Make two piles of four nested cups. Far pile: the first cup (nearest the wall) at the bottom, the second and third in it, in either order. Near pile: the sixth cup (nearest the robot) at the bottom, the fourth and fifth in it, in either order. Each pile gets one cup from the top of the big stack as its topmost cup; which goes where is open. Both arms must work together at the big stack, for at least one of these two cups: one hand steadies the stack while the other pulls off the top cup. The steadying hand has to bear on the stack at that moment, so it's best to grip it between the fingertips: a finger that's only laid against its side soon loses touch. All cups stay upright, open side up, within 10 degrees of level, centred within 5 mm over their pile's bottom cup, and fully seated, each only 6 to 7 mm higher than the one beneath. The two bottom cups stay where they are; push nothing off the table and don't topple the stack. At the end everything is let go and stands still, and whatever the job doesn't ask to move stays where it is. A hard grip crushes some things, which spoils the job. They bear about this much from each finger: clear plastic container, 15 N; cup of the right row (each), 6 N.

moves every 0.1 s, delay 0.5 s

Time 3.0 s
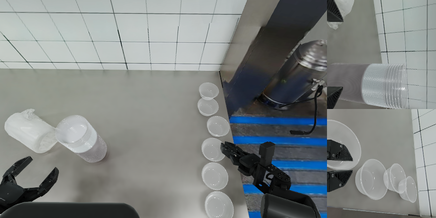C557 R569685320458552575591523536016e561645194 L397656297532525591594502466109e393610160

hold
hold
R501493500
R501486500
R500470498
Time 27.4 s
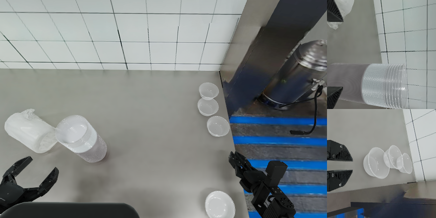C557 R576678312486552584597522502017e571627174 L397656297532525591594502466109e393610160

R502499519500503500500e495514519
R502498516501503501500
R503500512
R501501509500502500500
R501501508
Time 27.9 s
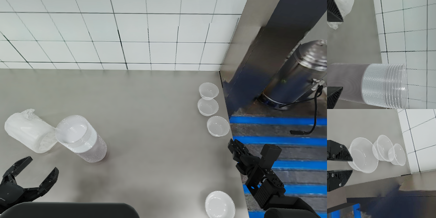C557 R578678323492553585597522496017e572633184 L397656297532525591594502466109e393610160

R500500507
R502500506500502500500
R502500506
R500501507
R501501504
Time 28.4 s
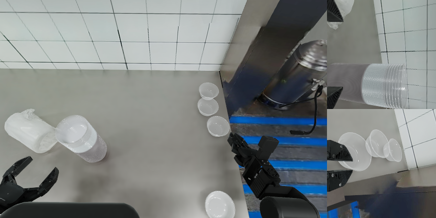C557 R579677329495552585597522492017e571637191 L397656297532525591594502466109e393610160

R501501502
hold
hold
hold
R500502506
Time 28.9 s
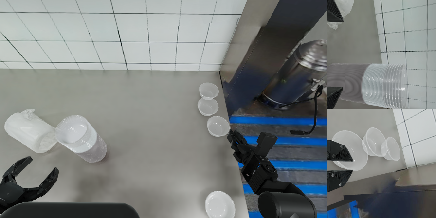C557 R580677331496552585597522491017e571639194 L397656297532525591594502466109e393610160

R501504511
R501508520
R501511526
R500511523
R500510518
R501509511
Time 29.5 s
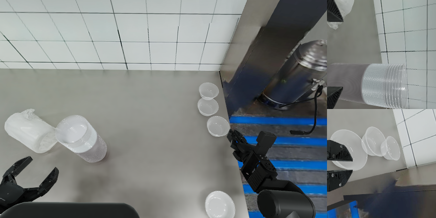C557 R580679333496552585597522491017e571639196 L397656297532525591594502466109e393610160

R500506507
R500503503500501500489
R499500501501501501489
R499500500501500501492
hold
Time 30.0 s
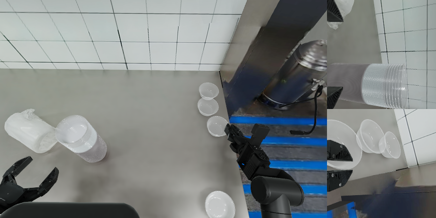C557 R581684343496552585597522491017e571641204 L397656297532525591594502466109e393610160

hold
hold
hold
R500492499
R500483500
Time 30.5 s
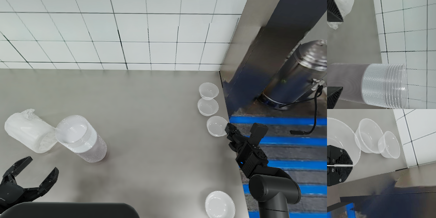C557 R580685344496551586597523490004e571642206 L397656297532525591594502466109e393610160

R500466507
R501455512
R500462526
R499478535e498502537
R495488536e496502539
R494491538
R496495539
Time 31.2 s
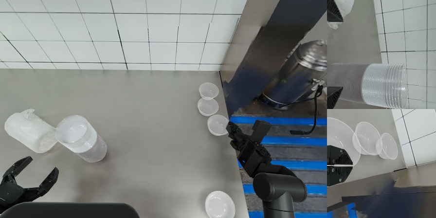C557 R580675345496553585597523490004e572641209 L397656297532525591594502466109e393610160

R494498539
R495497529
R495497529
R496498534
R493497539
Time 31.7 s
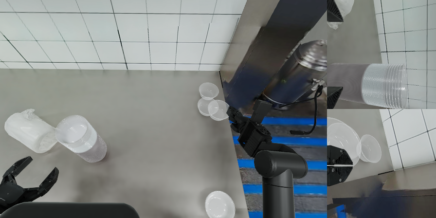C557 R580670362497552585597522489004e572640225 L397656297532525591594502466109e393610160

R495496529
R495496527
R497498528
R495497528
R496497523
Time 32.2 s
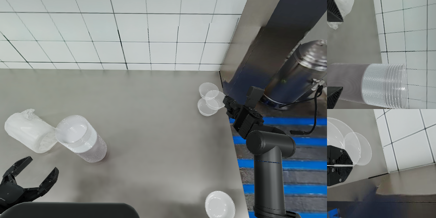C557 R579671379497552585597523490004e569637241 L397656297532525591594502466109e393610160

R496497519
R497497513
R497497510
R498497510
R497497510
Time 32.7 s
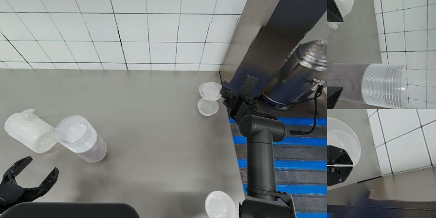C557 R578672390497552585597523490004e567633251 L397656297532525591594502466109e393610160

R497497509
R497498508
R498498508
R498497508
R498497505
